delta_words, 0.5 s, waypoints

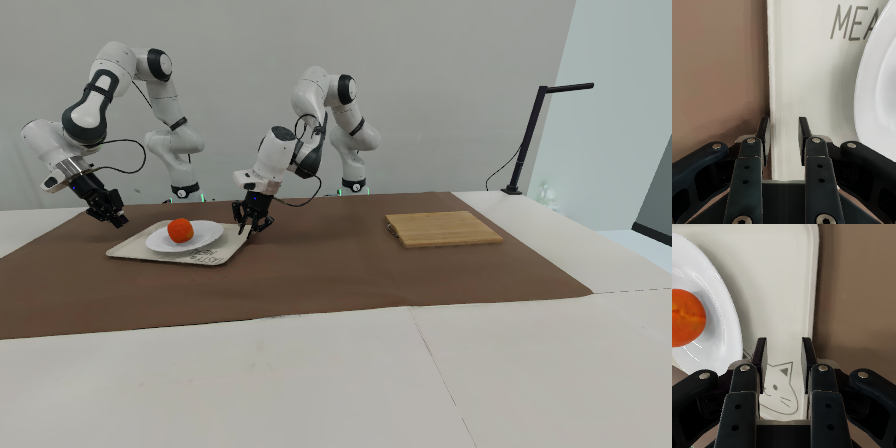R -682 381 894, 55 83 -8, -82 56 14, 28. L -289 416 883, -43 90 7, -89 -44 15, 26. Camera 453, 0 40 92, 100 1 0

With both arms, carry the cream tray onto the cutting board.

R down 25 near 2 tipnear 1 close 1 L right 6 up 4 away 3 tipaway 1 open 1
